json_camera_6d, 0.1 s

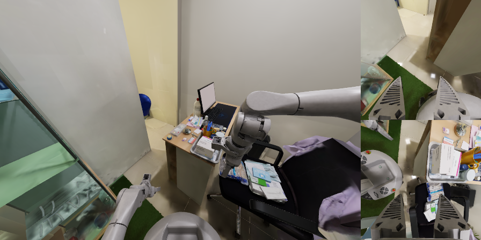R 250 243 553, 12 68 72, 45 -69 57, 119. L -220 524 772, -2 50 87, 100 2 1, 119. Base. Camera 642, 1 -84 -54
{"right": {"position": [0.250, 0.243, 0.553], "rotation": [-0.887, -0.254, 0.386, 0.446, -0.689, 0.572], "gripper": 0.119}, "left": {"position": [-0.220, 0.524, 0.772], "rotation": [0.011, -0.868, 0.496, 1.000, 0.020, 0.013], "gripper": 0.119}, "base": [0.000, 0.000, 0.000]}

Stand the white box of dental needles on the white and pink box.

{"right": {"position": [0.250, 0.243, 0.553], "rotation": [-0.887, -0.254, 0.385, 0.445, -0.689, 0.572], "gripper": 0.119}, "left": {"position": [-0.220, 0.524, 0.772], "rotation": [0.011, -0.868, 0.496, 1.000, 0.020, 0.013], "gripper": 0.119}, "base": [0.009, 0.004, -0.003]}
